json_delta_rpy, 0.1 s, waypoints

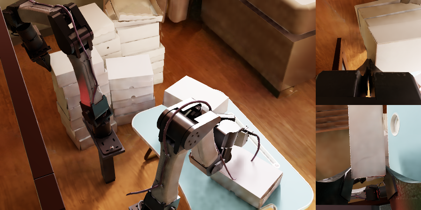R 295 32 381, 43 89 -15, -15 -10 -98, 60. L -93 483 410, 24 13 -96, 97 1 24, 0. Camera -263 -744 1341, 32 64 -69, 89 -45 0

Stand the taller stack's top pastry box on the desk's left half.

{"right": {"position": {"x": -2.9, "y": -45.3, "z": 7.4}, "rotation": {"roll": 0.0, "pitch": -4.2, "yaw": -6.5}, "grip": 0.63}, "left": {"position": {"x": 13.2, "y": -2.4, "z": 4.7}, "rotation": {"roll": 0.6, "pitch": 0.5, "yaw": 0.5}}}
